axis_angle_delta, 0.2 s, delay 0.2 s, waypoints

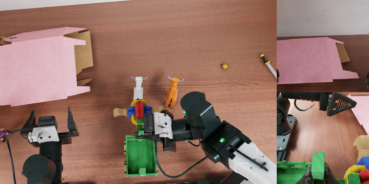R 160 17 210, 2 92 -40, 100 -3 0, 8. L 243 265 191, 99 6 -11, 5 -100 -7, 96. Camera 38 20 909, 33 -1 -94, -7 -100 -1

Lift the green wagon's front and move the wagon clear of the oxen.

right position: 0.0 0.0 -6.0; rotation: -0.40 0.26 -0.88 4.9; gripper: 0.0
left position: 0.0 0.0 0.0; rotation: 0.14 -0.97 -0.17 0.1
